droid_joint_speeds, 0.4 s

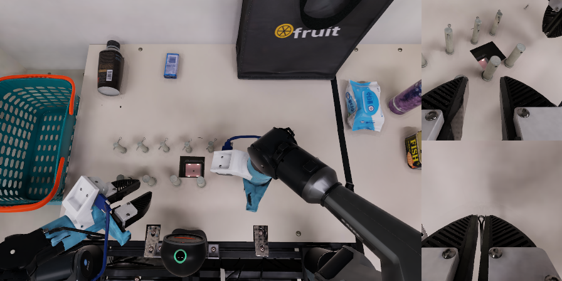R joints 38 90 -55 3 63 -41, 193 -118 57, -7 1 -100, 98 -20 -7, 7. L joints 13 37 -10 -61 57 77, 160 142 109, 51 -63 -58, -62 -74 26, 32. Camera 107 -24 691, 29 1 -96, 1 -100 -1

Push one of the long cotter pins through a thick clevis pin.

[0.05, 0.01, -0.12, 0.01, -0.01, 0.77, 0.97, 0.00, 0.00, 0.00, 0.00, 0.00, 0.00, 0.65]
